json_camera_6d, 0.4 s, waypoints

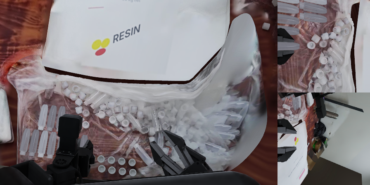R 50 105 717, -63 -75 21, 73 -66 -18, 29. L -149 141 887, 6 -22 97, 99 11 -4, 18. Camera 915, 0 -26 -97
{"right": {"position": [0.050, 0.105, 0.717], "rotation": [-0.270, -0.036, -0.962, 0.726, -0.664, -0.179], "gripper": 0.029}, "left": {"position": [-0.149, 0.141, 0.887], "rotation": [0.104, -0.969, -0.226, 0.993, 0.114, -0.035], "gripper": 0.018}}

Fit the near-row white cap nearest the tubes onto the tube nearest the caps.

{"right": {"position": [0.050, 0.105, 0.717], "rotation": [-0.270, -0.036, -0.962, 0.727, -0.663, -0.179], "gripper": 0.030}, "left": {"position": [-0.147, 0.142, 0.888], "rotation": [0.105, -0.968, -0.226, 0.993, 0.115, -0.035], "gripper": 0.033}}
